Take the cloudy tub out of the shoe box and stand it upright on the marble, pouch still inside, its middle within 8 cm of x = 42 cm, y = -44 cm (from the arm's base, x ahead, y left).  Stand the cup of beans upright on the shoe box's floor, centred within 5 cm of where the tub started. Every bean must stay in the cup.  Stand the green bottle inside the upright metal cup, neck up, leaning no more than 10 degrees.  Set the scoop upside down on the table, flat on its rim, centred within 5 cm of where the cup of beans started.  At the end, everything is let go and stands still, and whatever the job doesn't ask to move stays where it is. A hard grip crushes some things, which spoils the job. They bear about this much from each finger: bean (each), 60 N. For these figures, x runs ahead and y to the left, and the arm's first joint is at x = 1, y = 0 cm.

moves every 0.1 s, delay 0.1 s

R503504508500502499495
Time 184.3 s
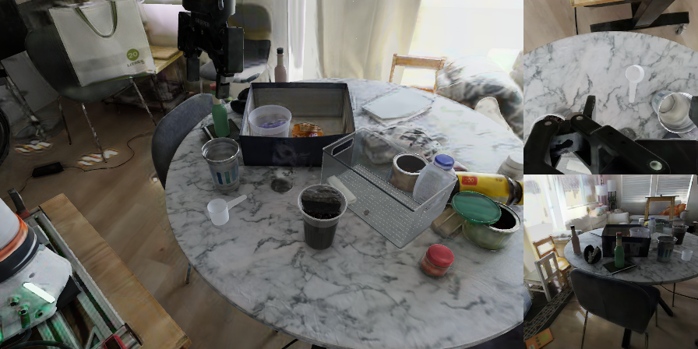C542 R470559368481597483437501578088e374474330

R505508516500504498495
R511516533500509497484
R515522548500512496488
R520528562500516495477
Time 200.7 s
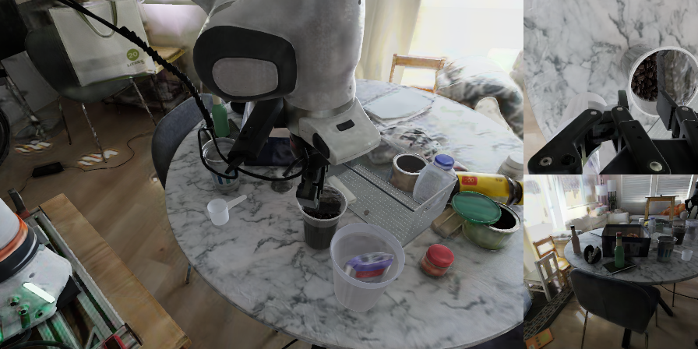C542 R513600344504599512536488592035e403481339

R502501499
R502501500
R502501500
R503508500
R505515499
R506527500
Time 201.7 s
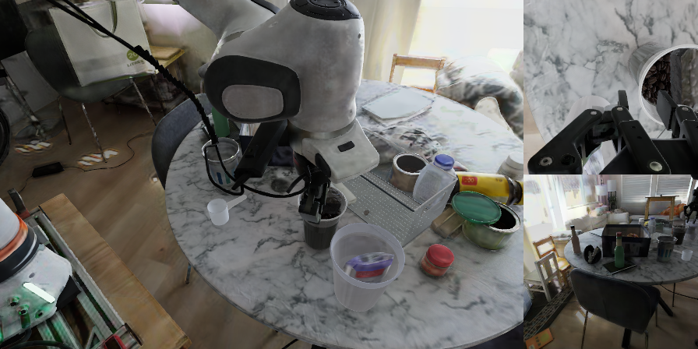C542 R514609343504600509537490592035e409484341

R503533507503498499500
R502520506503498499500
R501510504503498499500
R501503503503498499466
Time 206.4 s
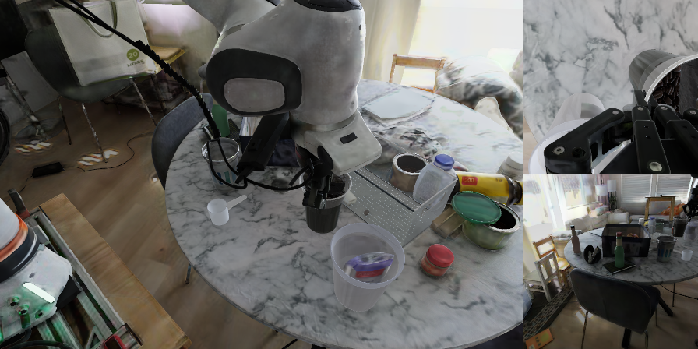C542 R516604347506599511537488592005e406483341

R473467563501511502496
R469476569500513502496
R467481571500513503496
R467483570500514503496
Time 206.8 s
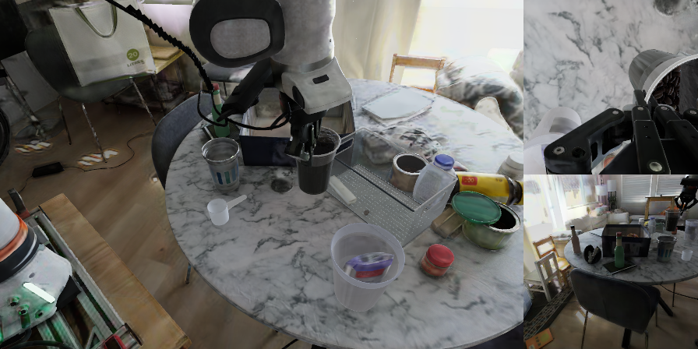C542 R511594366508599511546487588005e398480342

R469483569500514503496
R470483568500514502496
R471482567499514502496
R471482567499514502496
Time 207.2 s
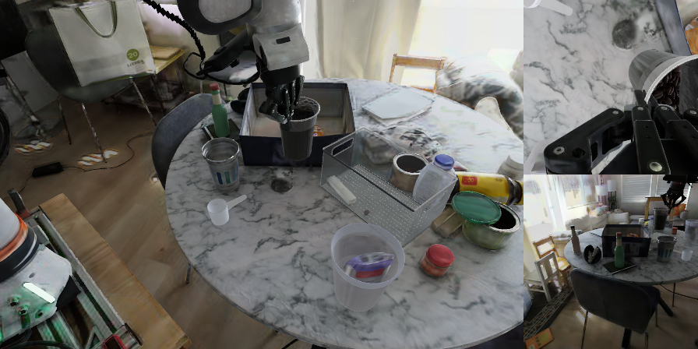C542 R503589389509599511558486580005e393478343

R473481568499514502496
R475484569499515502496
R477489570499515503496
R481509562499513503496
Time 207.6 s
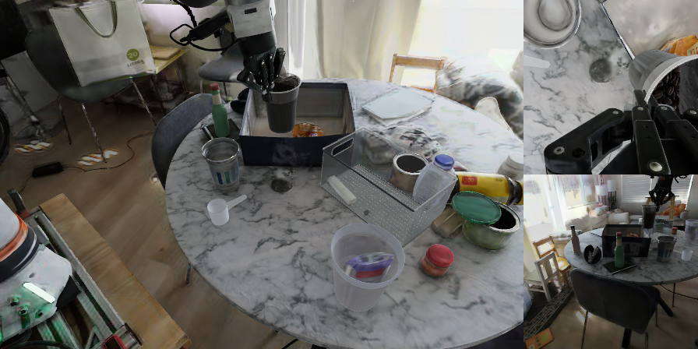C542 R494583411510599510569485571005e391478346

R486529555498512503496
R495552538497508502496
R503568526498506501496
R508574515498503501496
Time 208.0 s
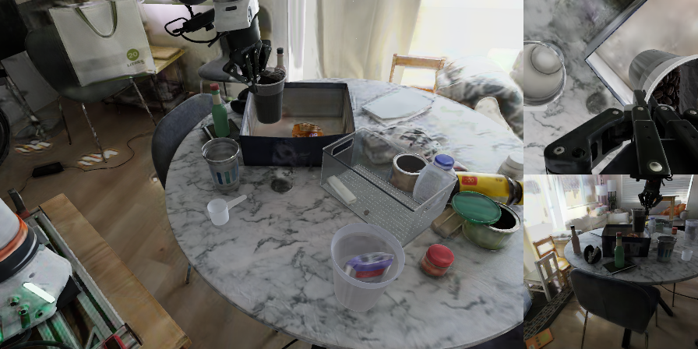C542 R486589426510599509576487564005e392480352

R509576508
R506564506
R505551506
R503531506
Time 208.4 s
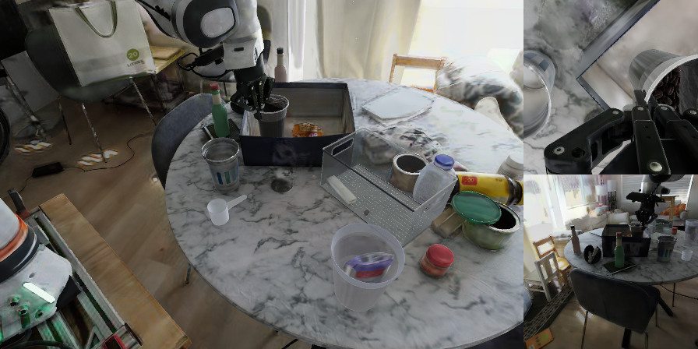C542 R488609427510599506576489564005e400485360

R502517506
R501508506
R501505506502502501496
R500505506
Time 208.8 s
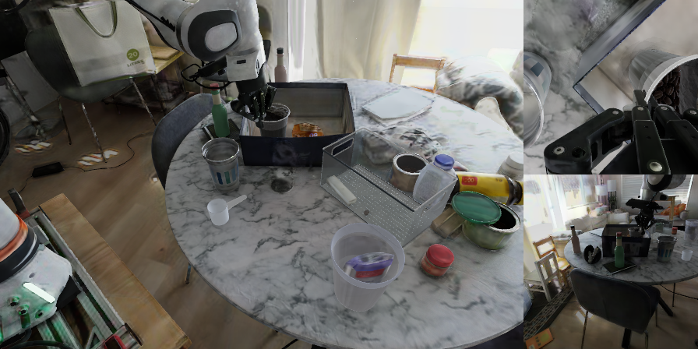C542 R488613427510599506576489564005e402487362

R500505505
R501510504
R502514502
R503517501
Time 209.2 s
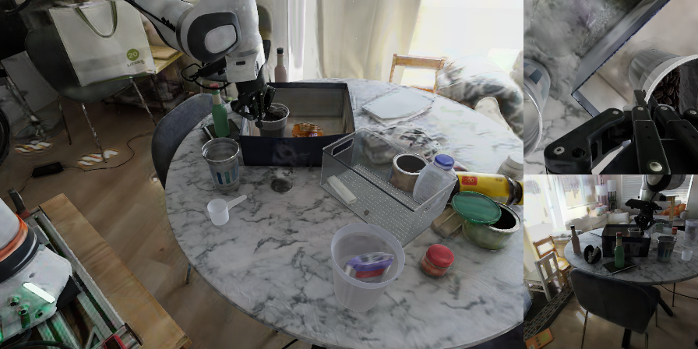C542 R488615428509599507577488562005e402487363

R503518501
R502513501
R502508501
R502503501500499500526
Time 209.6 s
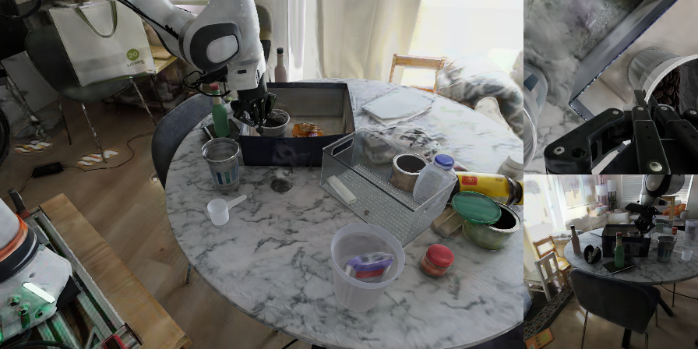C542 R488619428509599507578488562005e404489364

R501504500500499500526
R501504500500499500523
R501504499500499500513
R500504499
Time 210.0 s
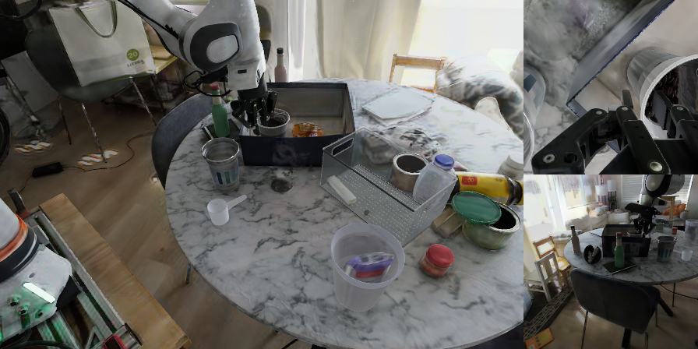C542 R488619429510599508578488562029e404489364

R500502499
hold
hold
hold
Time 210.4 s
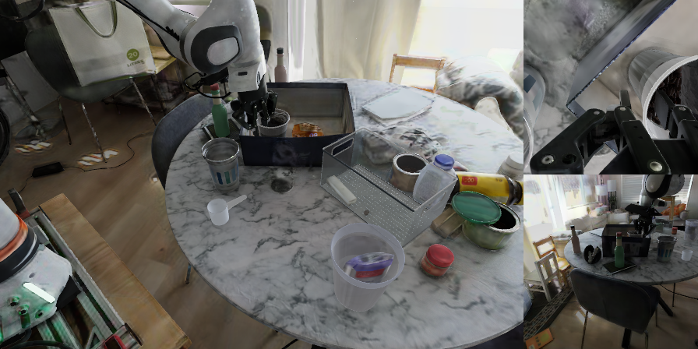C542 R489620429510599507578488562031e405489364

hold
hold
hold
hold
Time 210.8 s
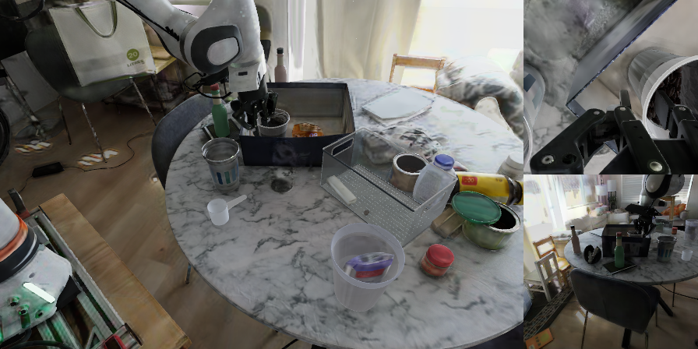C542 R489620429510599508577488563031e405489364

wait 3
R499490499
R498482499
R494464500
R488449501499501501500
R472446516497501503515
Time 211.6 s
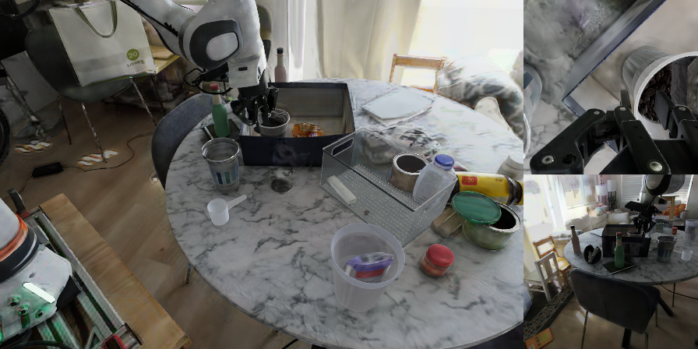C542 R489615430511599509577486562031e403488363

R458449531496501505515
R448458543494501505524
R445467549493502505514
R448472549492502504513
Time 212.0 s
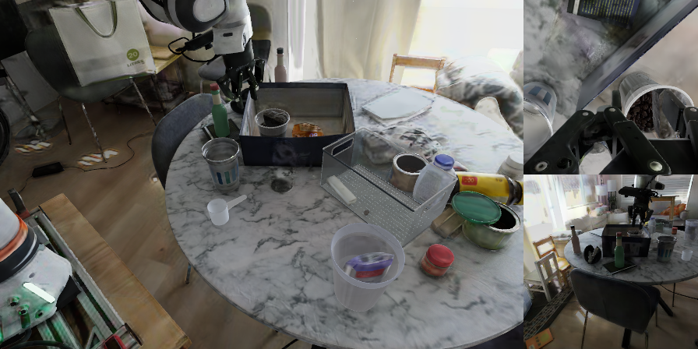C542 R478601441506599509576490564050e397484360

R451474549492503504500
R458476544492503503500
R464478541492503502500
R475485531493504501500
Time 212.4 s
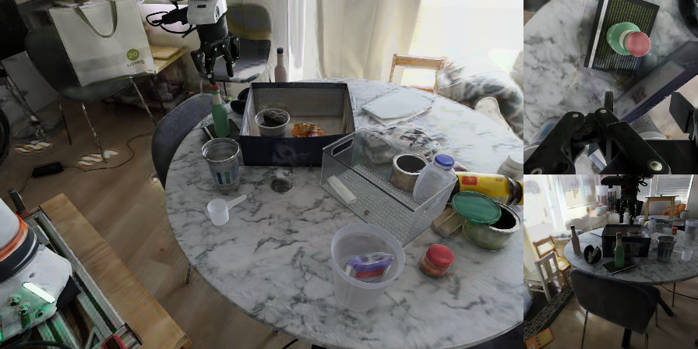C542 R461592457501600506576495565058e393484363

R484491524493504501500
R494498512494504500500
R501501504494503499500
R504503499495503499500
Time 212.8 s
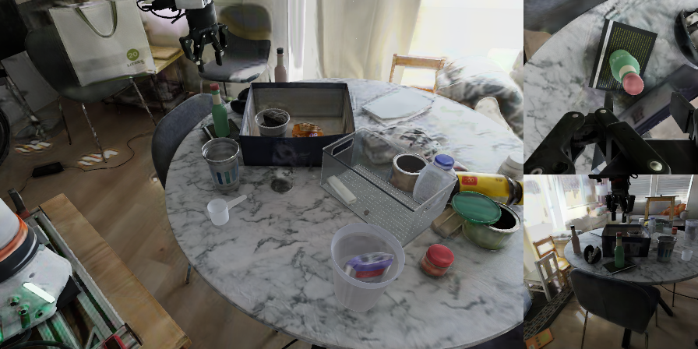C542 R455588465499600504576498565058e392485366

R504503497495503499500
R503502496495503499500
R503502496495503499500
R503502497496503498500
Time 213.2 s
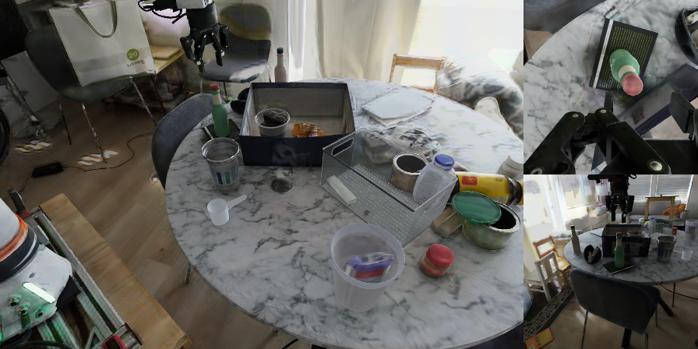C542 R455588465499600503577499564058e393486367

R502501499497502499500
hold
hold
hold
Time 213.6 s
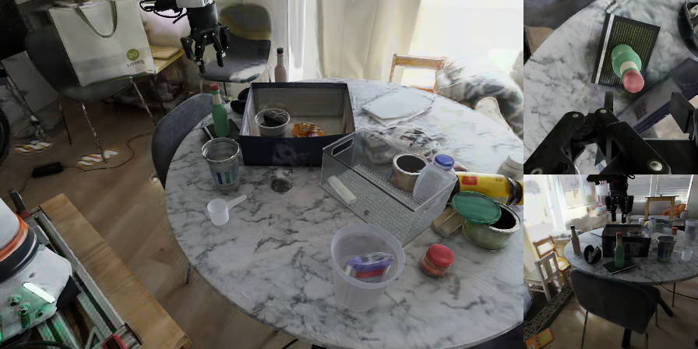C542 R455588465499600500578501563058e393486368

hold
hold
hold
hold
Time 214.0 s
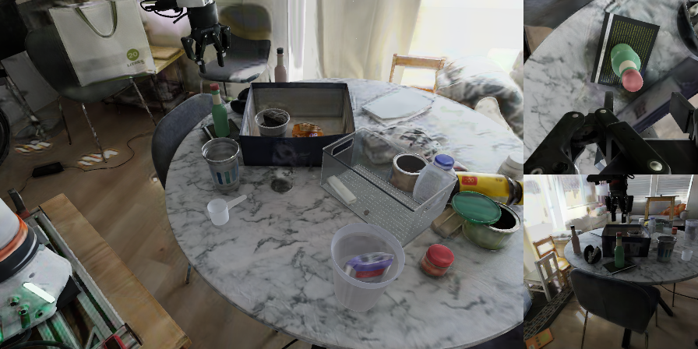C542 R456588465500600499578501563058e393487369

R499507500
R498515499
R498528499
R497538499
R499545500
R499548501
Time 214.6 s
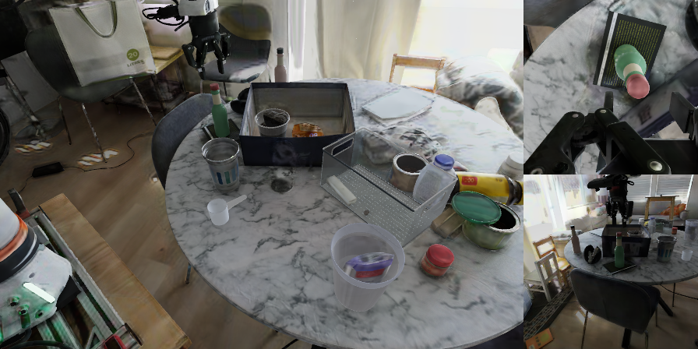C542 R455595464498600498578503563058e394488371

R500541501503500498500
R500533501503500498500
R500519501503500499500
R500509500503500499500
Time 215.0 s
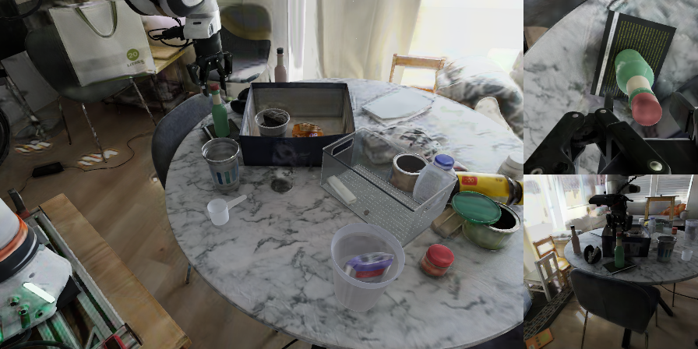C542 R455607464499600497578503563058e396491374

R500503501503500499460
R500501501503500499460
R500501500503500499460
R500501500503500499460
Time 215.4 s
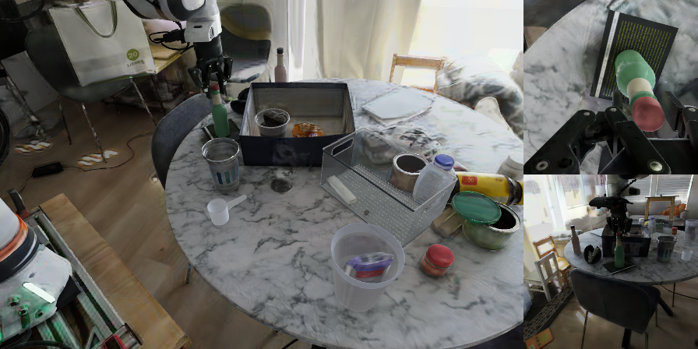C542 R455608465499600497578503563039e397492375

R499501499502500499467
R498500498502500499474
R498500498501500500474
R498500498501500500474
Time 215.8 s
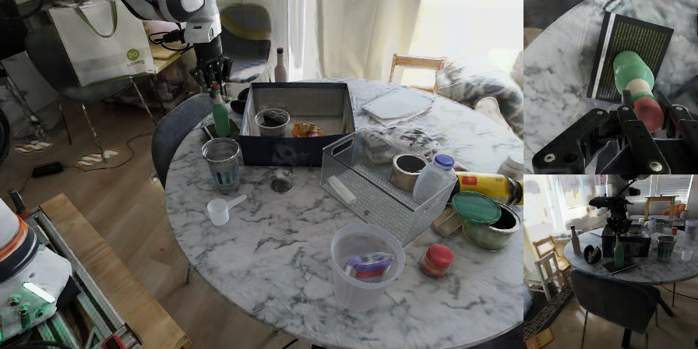C542 R455608465500600499578501563026e396491374

R499500498
R499500499
hold
hold
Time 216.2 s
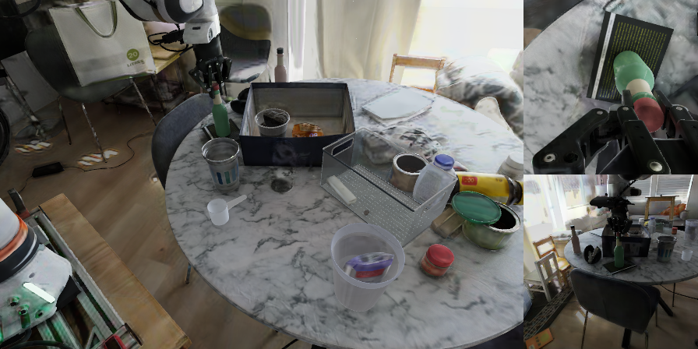C542 R455608465500600500578500563026e396491374

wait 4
R499491499
R499482499
R500464492
R501447484
R504437467
R506435451
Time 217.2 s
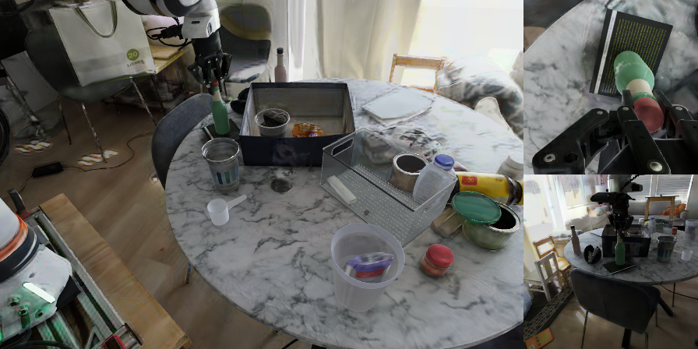C542 R455603463500600500578500562026e395488371

R507440438
R506446431
R505450429
R503452429
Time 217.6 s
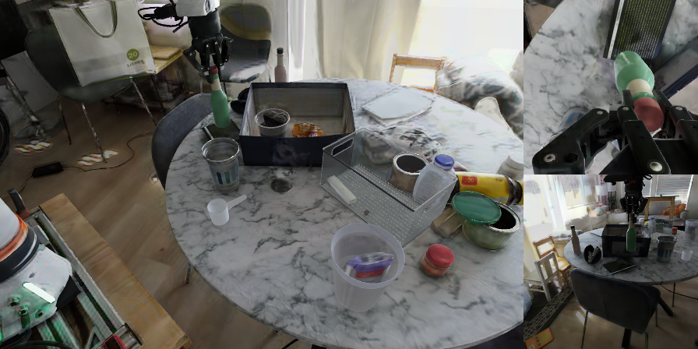C542 R459588447500600500579500562026e389481358

R503452430
R504451430
R505451430
R507450430
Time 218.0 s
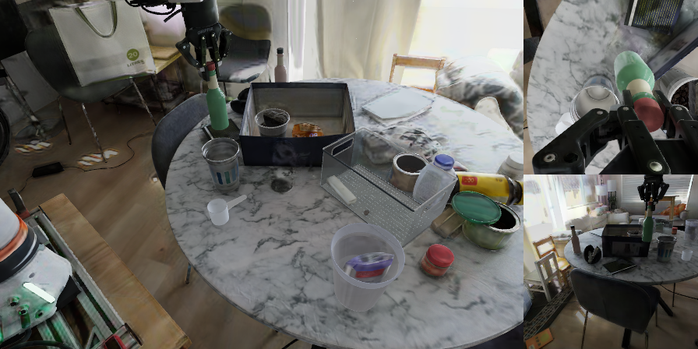C542 R461577427498600500579501561026e382476344

R507464434499498498490
R507478438499498498490
R505496456499498498490
R503508472498498498490
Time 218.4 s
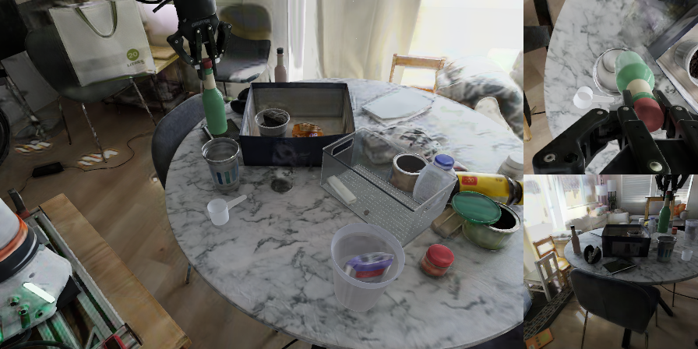C542 R463569408497600501579501561026e375474332

R503506487499498497490
R506500497499497496490
R509493500500497495490
R511488501500498495490
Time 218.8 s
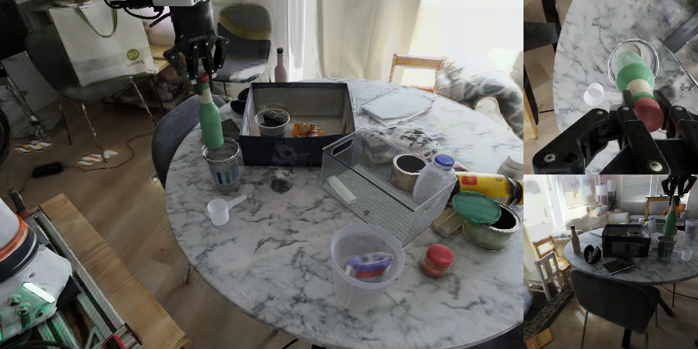C542 R461574403496600500579503561026e374474330

R511487501500498495490
R510487501500498495490
R508488501500498496490
R506491501
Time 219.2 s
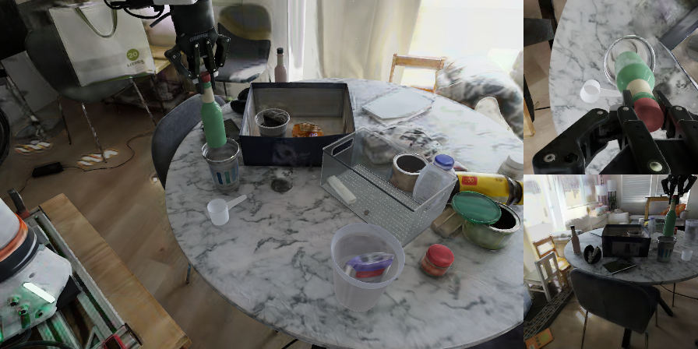C542 R462573403498600500578501562026e373474330

R504494501
R503498501
hold
hold
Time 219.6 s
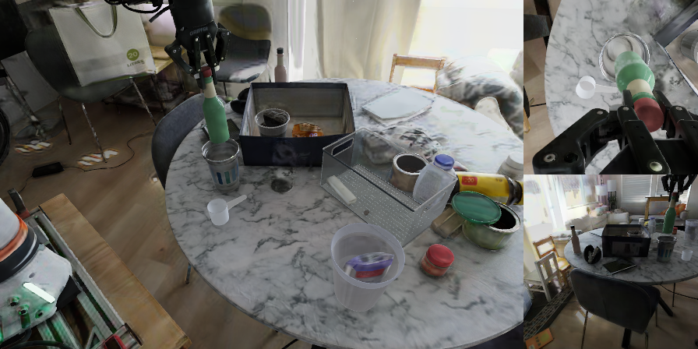C542 R463570403501600501578499563026e373474329

hold
hold
hold
hold
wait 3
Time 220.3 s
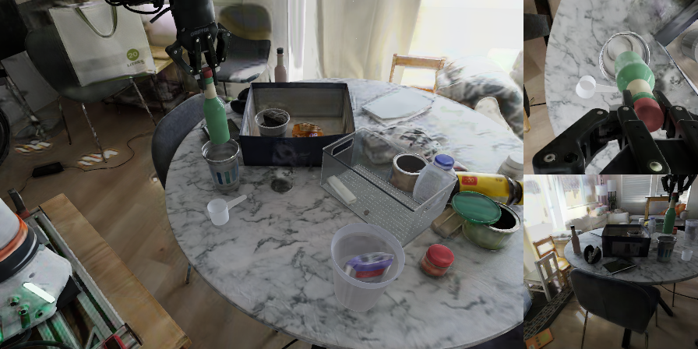C542 R464571403500600500578500563026e373474329

hold
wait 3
R498509500
R497518501
R497537501
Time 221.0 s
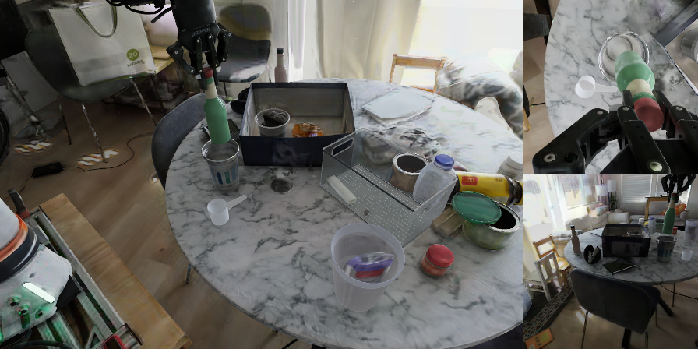C542 R464571403500600500578500563026e374474330

R497553502
R497566501
R497572501
R497565500
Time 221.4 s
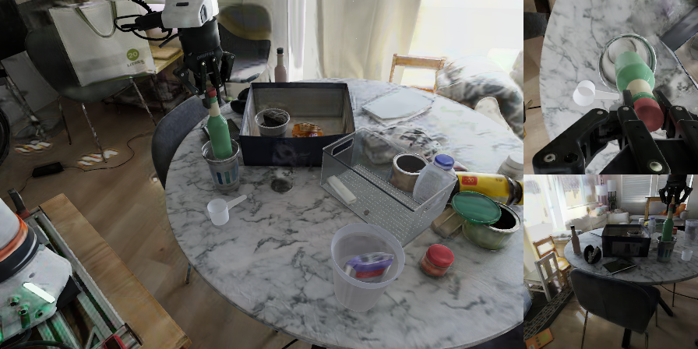C542 R464585404500600498577501563026e377475334

R497556501
R497541501
R497531502503501500490
R497524501503501500490
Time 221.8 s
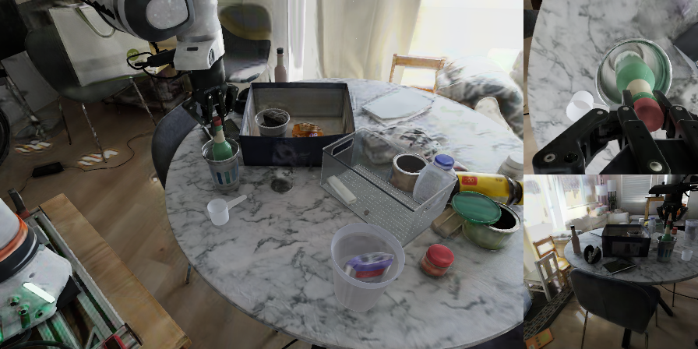C542 R464601403500600497577502564026e383476341

R497521501503501500490
R496515501503501500490
R496509500503501500490
R496505500503501500527
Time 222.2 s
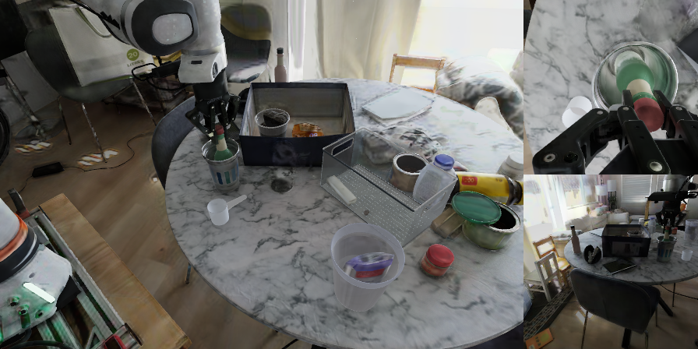C542 R464607404499600497577502564026e385477344

R496502500503501499527
R496501500503502499527
R495502500503502500517
R494502498503501500507
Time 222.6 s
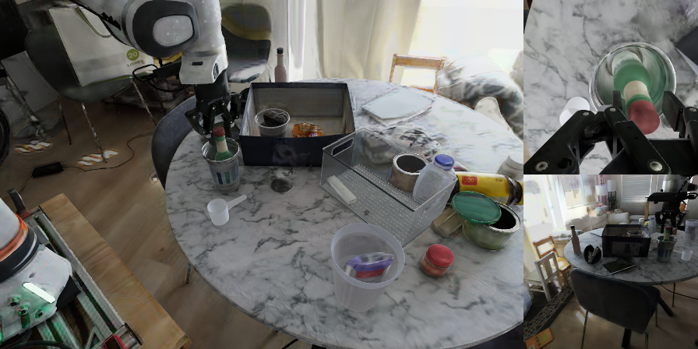C542 R464607404500600498577501563049e386477344

R494502497
R495501497
R497499498
R499499499
